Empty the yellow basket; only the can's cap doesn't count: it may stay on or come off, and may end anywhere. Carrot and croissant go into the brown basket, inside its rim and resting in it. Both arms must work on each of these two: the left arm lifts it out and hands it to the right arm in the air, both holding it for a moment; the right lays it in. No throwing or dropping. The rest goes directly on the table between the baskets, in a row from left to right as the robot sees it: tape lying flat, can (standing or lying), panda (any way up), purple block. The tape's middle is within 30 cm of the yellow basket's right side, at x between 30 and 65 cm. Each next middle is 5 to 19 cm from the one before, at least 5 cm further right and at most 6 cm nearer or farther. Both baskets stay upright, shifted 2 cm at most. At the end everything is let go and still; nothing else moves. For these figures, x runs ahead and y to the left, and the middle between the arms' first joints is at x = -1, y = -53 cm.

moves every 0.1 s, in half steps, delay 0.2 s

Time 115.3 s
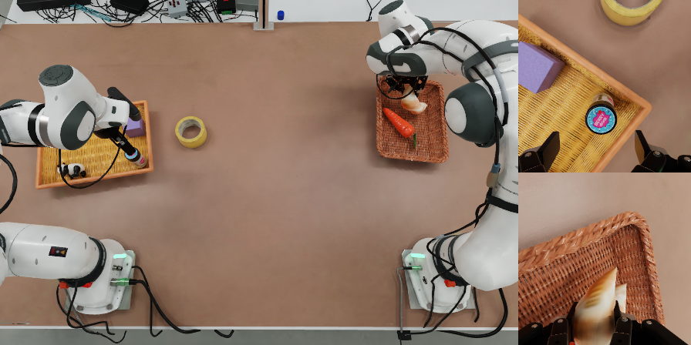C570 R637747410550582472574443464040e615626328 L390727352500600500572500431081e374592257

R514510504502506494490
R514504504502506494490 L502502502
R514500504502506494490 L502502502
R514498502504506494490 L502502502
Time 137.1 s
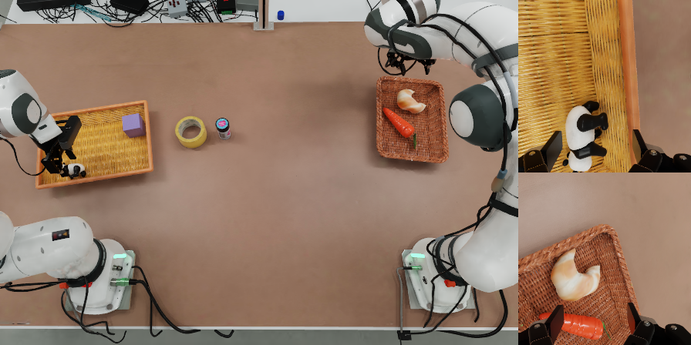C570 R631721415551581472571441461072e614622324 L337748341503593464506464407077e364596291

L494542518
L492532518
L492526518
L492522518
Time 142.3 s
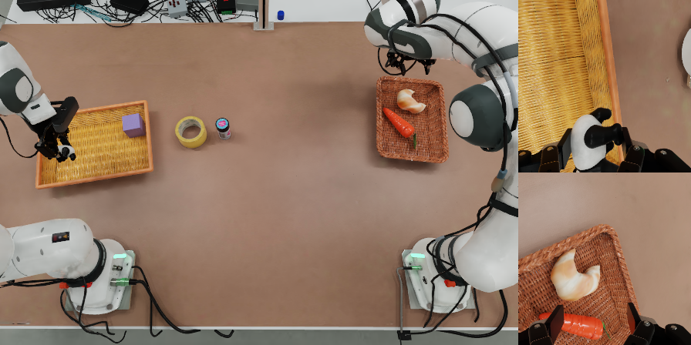C570 R631721415551581472571441461072e614622324 L345726345500593464502464407055e369592276

L510506502498492498490
L510506502498492498490
L508506502498494498490
L506506502
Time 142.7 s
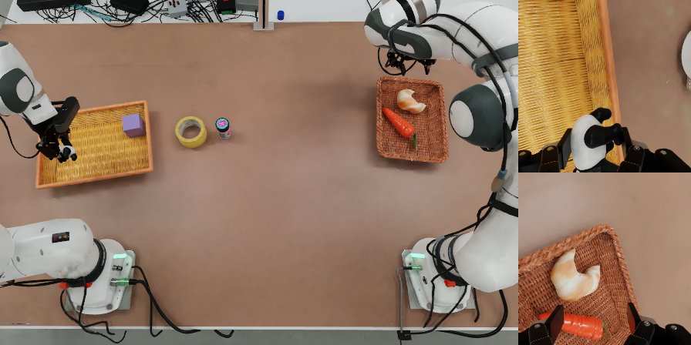C570 R631721415551581472571441461072e614622324 L345726345501593464504464407055e369592276

L504506504
L502504504
L500502504
L500500506
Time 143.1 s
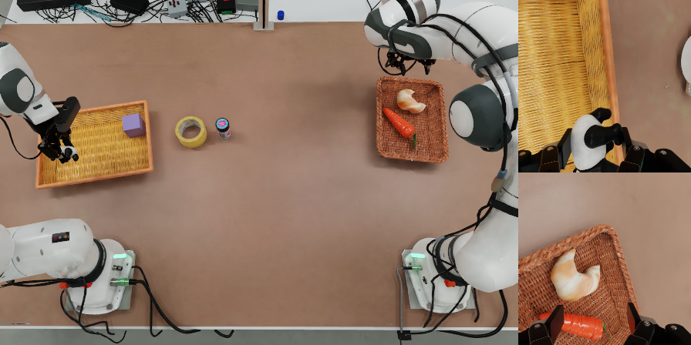C570 R631721415551581472571441461072e614622324 L346727345502593463505463407055e369592276

L498498508
L498496508
L498498506
hold
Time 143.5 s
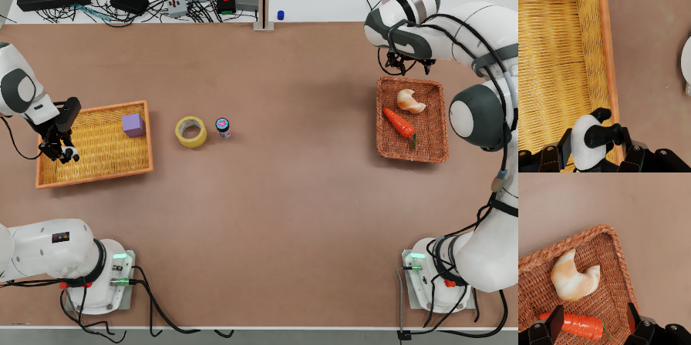C570 R631721415551581472571441461072e614622324 L346727345502593463505463407055e369592277

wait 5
L512498502
L524498504
L558498512
L588498520
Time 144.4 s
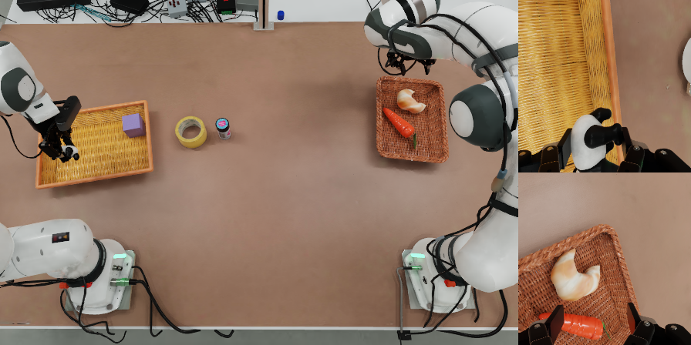C570 R631721415551581472571441461072e614622324 L347727346502593463505463407055e369592277

L628498527
L652498533
L668498537
L670498539
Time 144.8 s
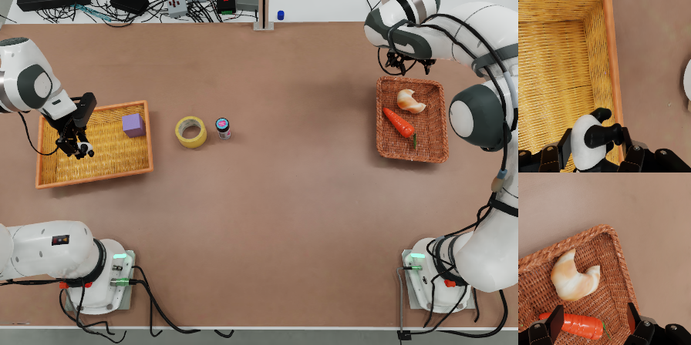C570 R631721415551581472571441461072e614622324 L361727349503593464505463407055e371592278

L668500541
L666502543
L666502545
L666504547
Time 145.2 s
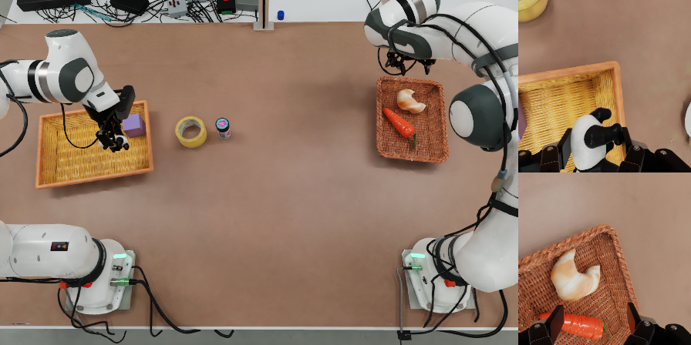C570 R631721415551581472571441461072e614622324 L389726354502593464505464407055e375593282

L668504549
L668504549
L670504551
L670504551
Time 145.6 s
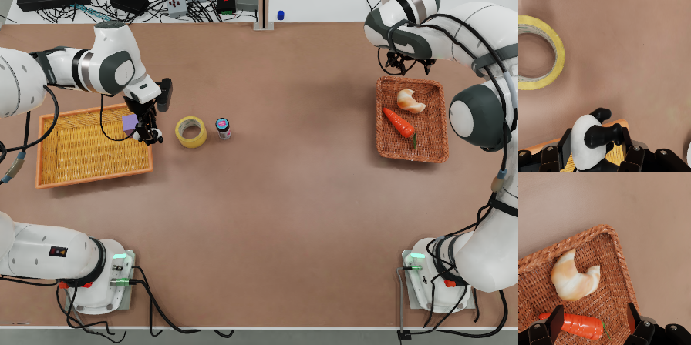C570 R631721415551581472571441461072e614622324 L416726360502593464505464407055e380596291

L672502553
L672504553
L672504555
L670504559
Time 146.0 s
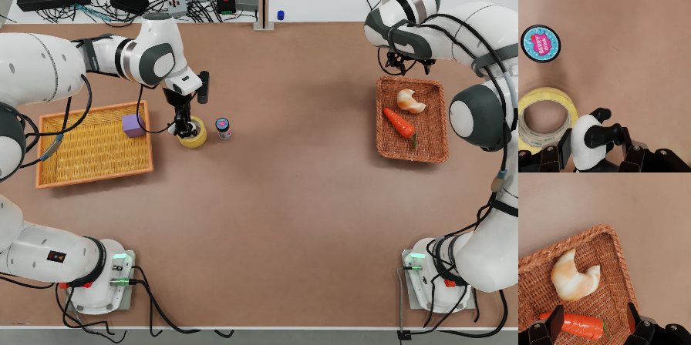C570 R631721415551581472571441461072e614622324 L444726366503593464505464407055e387602303

L668506563
L666508567
L662526569502502506490
L658546569502502506490
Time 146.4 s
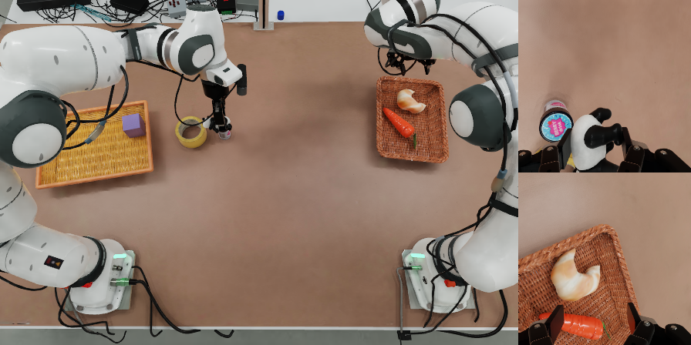C570 R631721415551581472571441461072e614622324 L472725371505592462505462408055e397612314

L630580563
L602608559
L560626552
L528630546506500504490
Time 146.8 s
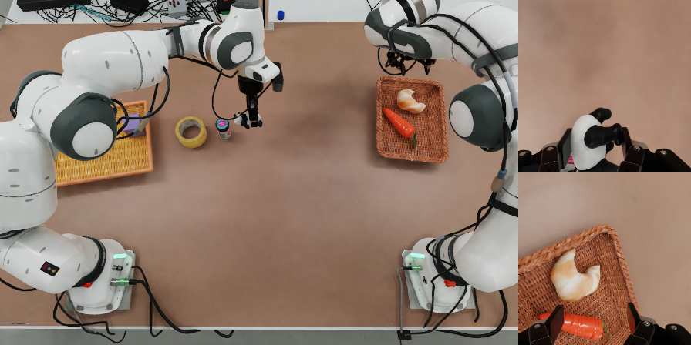C570 R631721415551581472571441461072e614622324 L496731375504592461505461408055e410629324

L506604540506500504490
L498578538510500502490
L496552536512500502490
L496538534512502500490
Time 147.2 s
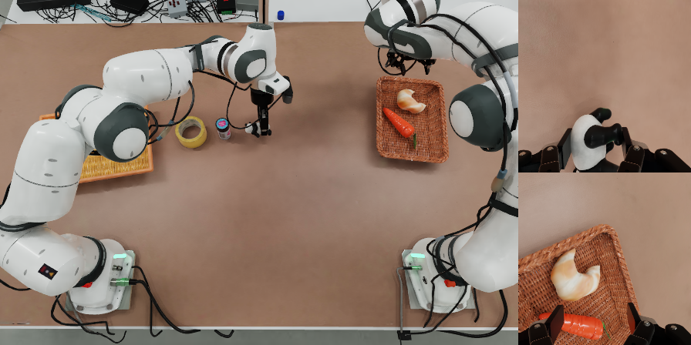C570 R631721415551581472571441461072e614622324 L502751377503591458506458409055e417646329

L496524532512502502490
L496518530512504502490
L496512530512504502490
L496508530512504500490
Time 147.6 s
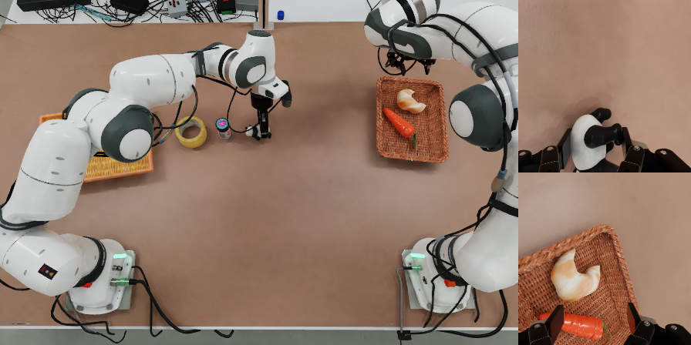C570 R631721415551581472571441461072e614622324 L502756378503591458507458409055e418650330

L496506530512504500490
L494506530512504500490
L494504522508502500490
L496502514
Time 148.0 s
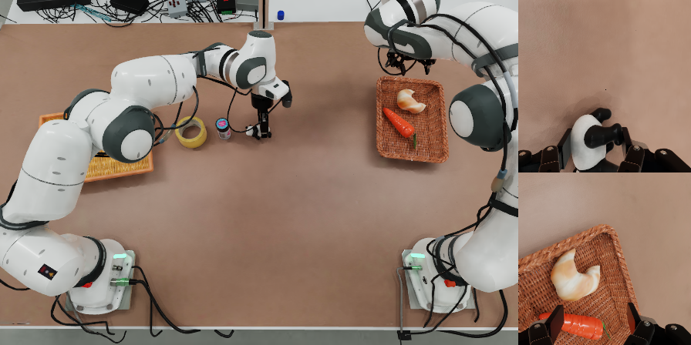C570 R631721415551581472571441461072e614622324 L502757379503592460506460408055e418650330

L498502508
L498502504
hold
hold
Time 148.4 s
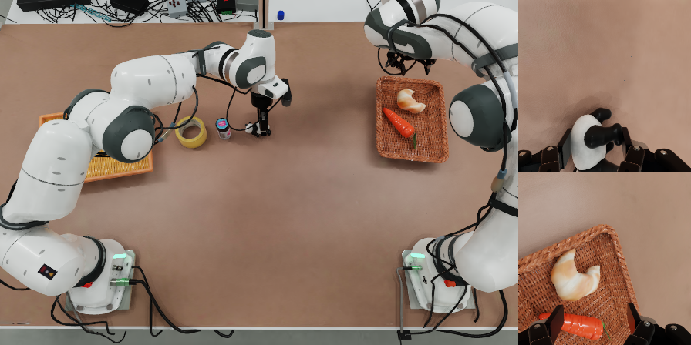C570 R631721415551581472571441461072e614622324 L501757381502593463506463407055e418650330

L500502500500502500522
L500502500500500500522
L500502500500500500522
L500500498500500500516
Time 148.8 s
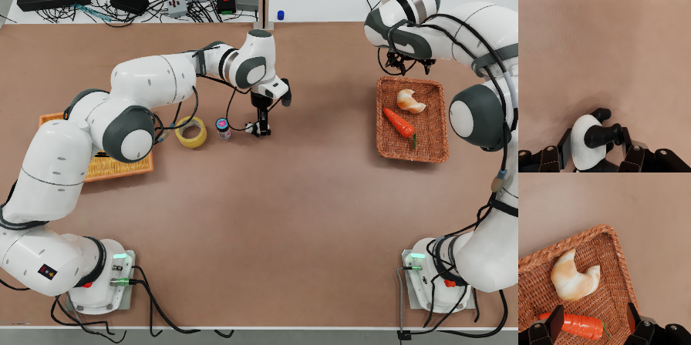C570 R631721415551581472571441461072e614622324 L501758381502593463505463407058e418650330

hold
hold
hold
hold
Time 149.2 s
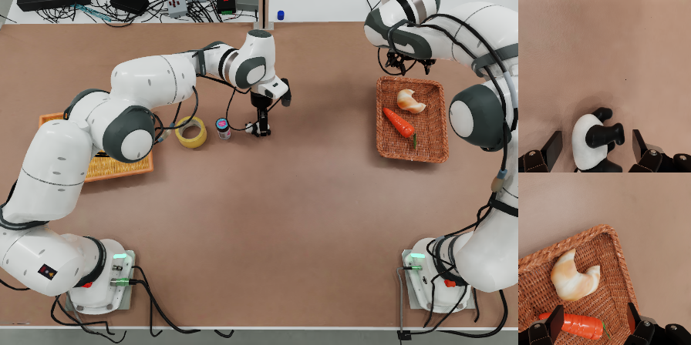C570 R631721415551581472571441461072e614622324 L501758382502593463505463407077e418650330

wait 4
L498486500
L498472498
L498434498
L498394498
L476350496500498502500
L452320492
L398338491504494506512
L352370485506492506512
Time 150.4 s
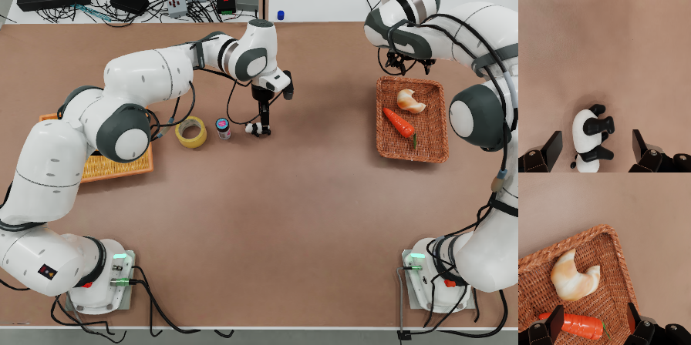C570 R631721415551581472571441461072e614622324 L502745383503594466504465406077e416644328

L308426475508490506511
L288470471510490506500
L280498467512490504500
L280508465512490504500
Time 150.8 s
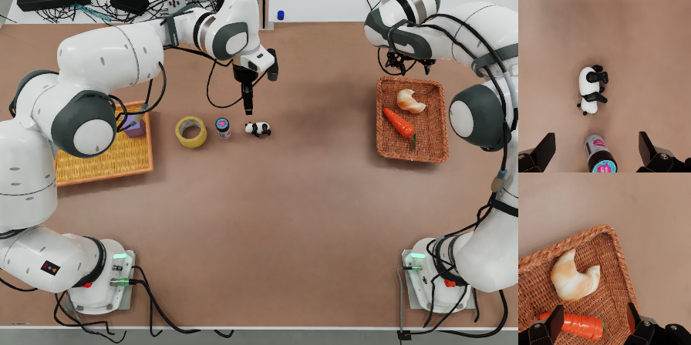C570 R631721415551581472571441461072e614622324 L485727387502596471507471405089e406626323

L284508465514490504500
L290502469516488502500
L294498471518488502500
L296496473518490500500
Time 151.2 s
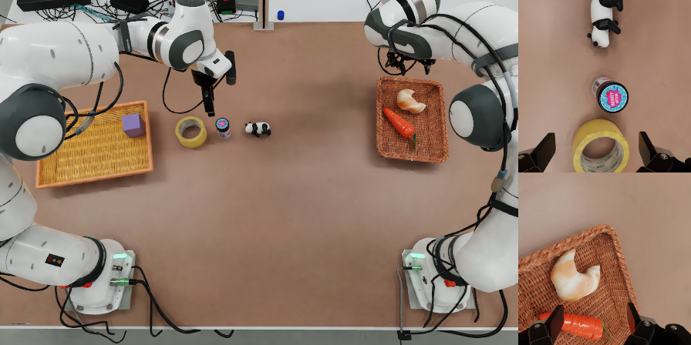C570 R631721415552581472571441461072e614622324 L454729387500598478511478403089e392610314

L298496473518490500500
L300496475518490500500
L304496477518488500500
L308496479518490500500
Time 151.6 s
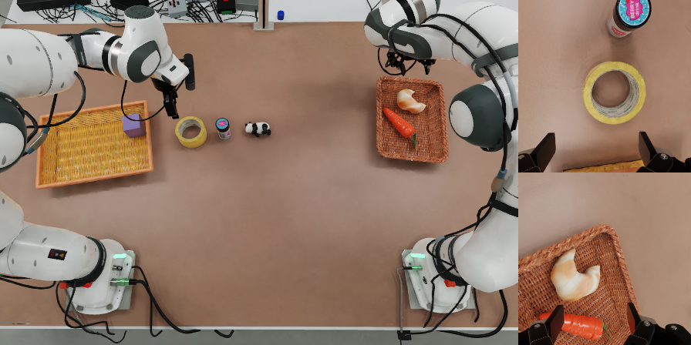C570 R631721415552581472571441461072e614622324 L424730388500599487515487402089e383601303

L328496479518490500500
L346496481516492500500
L388494481512494500500
L422492482508494500500
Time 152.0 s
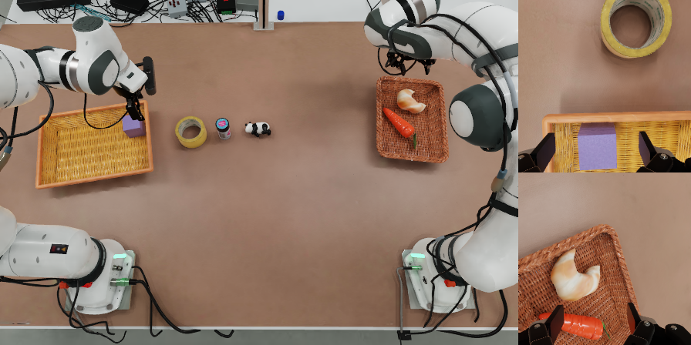C570 R631721415552581472571441461072e614622324 L395732388500600496520496402089e377597295

L460490484506496500500
L484490488
L494490488
L494490488
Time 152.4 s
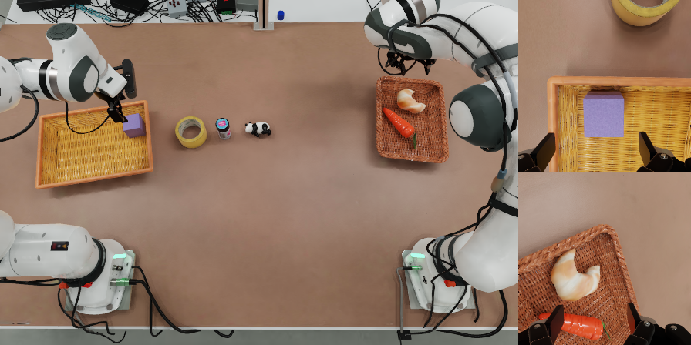C570 R631721415552581472571441461072e614622324 L383732387500600499522499402088e374596292

L494490488
L494490488
L494490488
L494492490
L496494494
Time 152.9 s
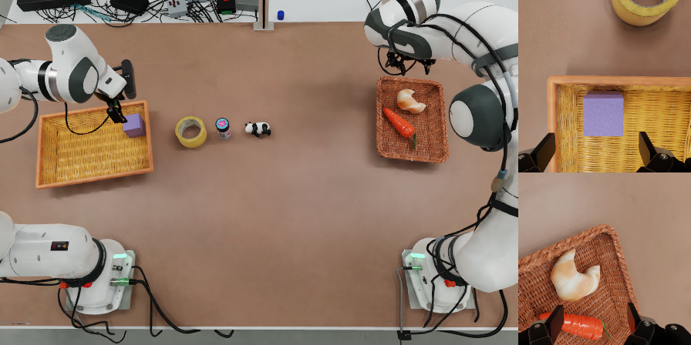C570 R631721415552581472571441461072e614622324 L383732386500600500522500402088e374595291

L496498498
hold
L500502504
L502504504
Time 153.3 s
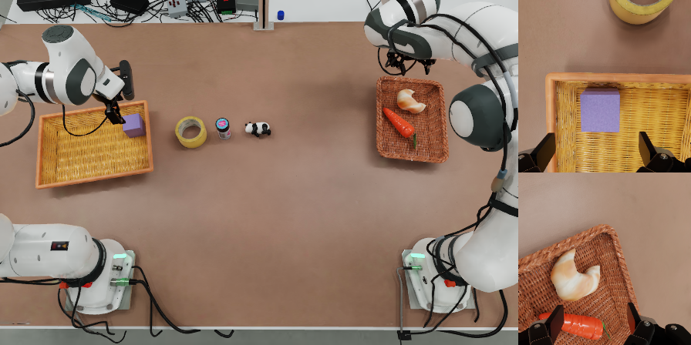C570 R631721415552581472571441461072e614622324 L382731385500600501522501402088e374595289

L502504504
L504504504
L504504504
L504504504
L504504504
L504504504
L504504504
L504504504
L504502504
L502502504
L502500504
L502500504
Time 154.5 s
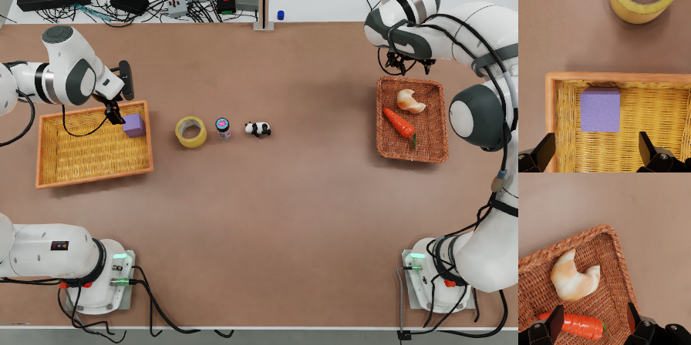C570 R631721415552581472571441461072e614622324 L382731385500600501523501403088e374595289

hold
hold
hold
hold
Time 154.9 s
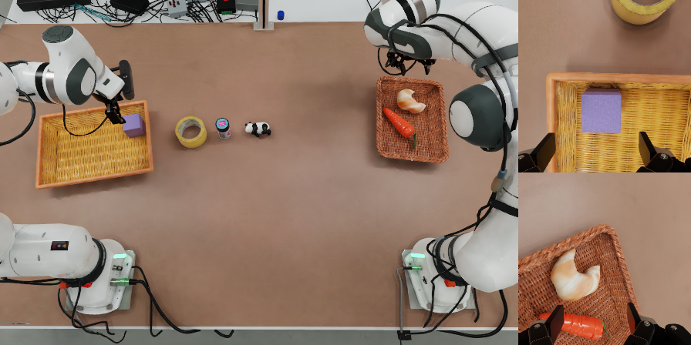C570 R631721415552581472571441461072e614622324 L382731385500600501523501403088e374595290

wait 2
L502510500
L502520500
L504548502
L504574506
L504592504
L502598502
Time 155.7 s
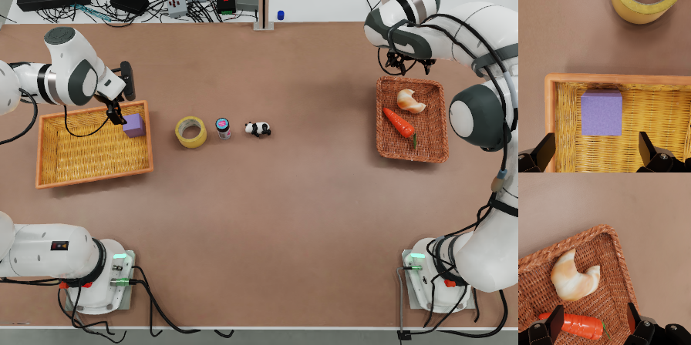C570 R631721415552581472571441461072e614622324 L383734386500600501523501403088e374596292

L500586500
L498568500
L496552502
L494542504
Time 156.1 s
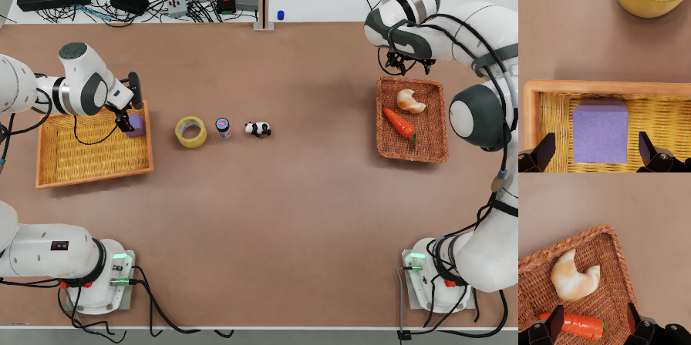C570 R631721415552581472571441461072e614622324 L384748386502600500523500403088e374600302

L492530504
L492522504502502506500
L490514504502502506500
L490508504502500506500
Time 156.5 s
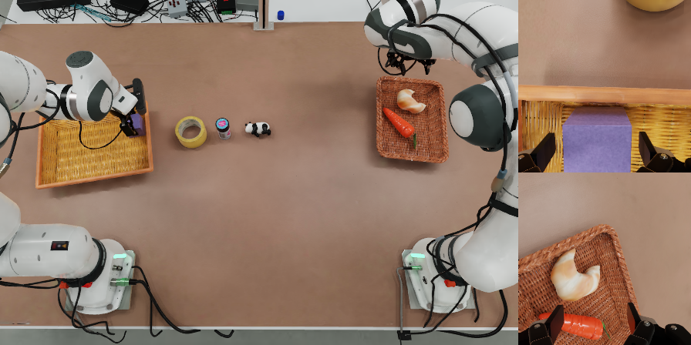C570 R631721415552581472571441461072e614622324 L384755386503600500523499403088e374603307

L490504502502500506460
L490502502502500506460
L492500502502500506460
L492500502502500506460
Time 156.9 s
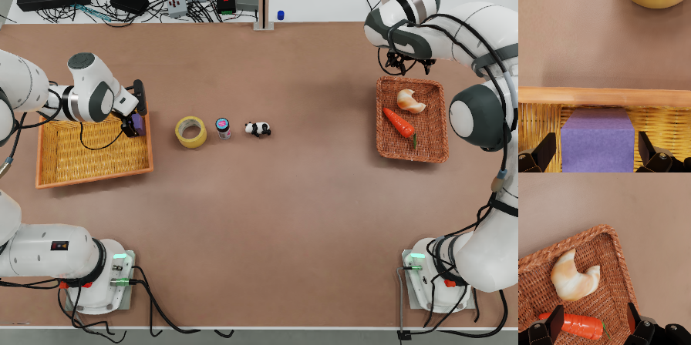C570 R631721415552581472571441461072e614622324 L384756386503600500523499403079e374604309

L492500500502500506460
L492500500502500504460
L494500498500500504460
L496500498
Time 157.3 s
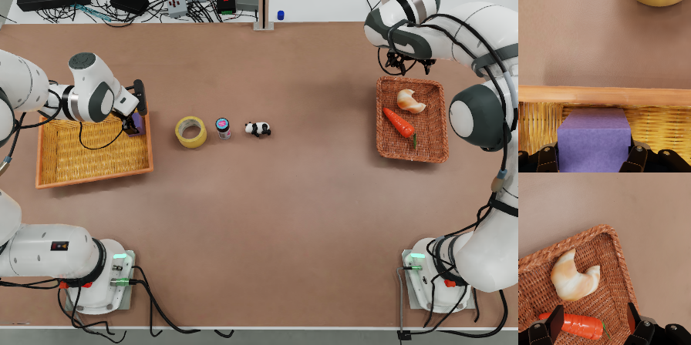C570 R631721415552581472571441461072e614622324 L384756387501600500523500403059e374604309

hold
hold
hold
L500490496
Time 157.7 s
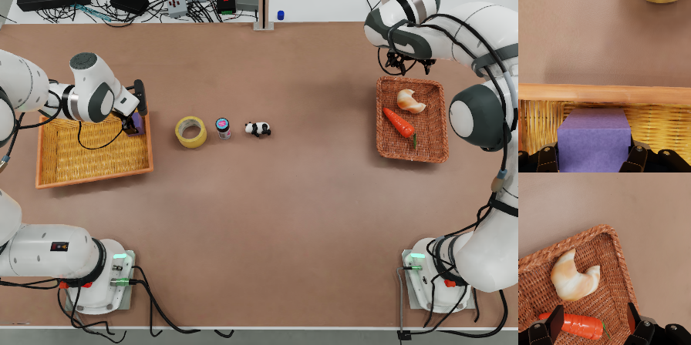C570 R631721415552581472571441461072e614622324 L383756387500600501523501403059e374603309

L500478496
L500444496
L500410494
L504362492
L510326488
L536334484
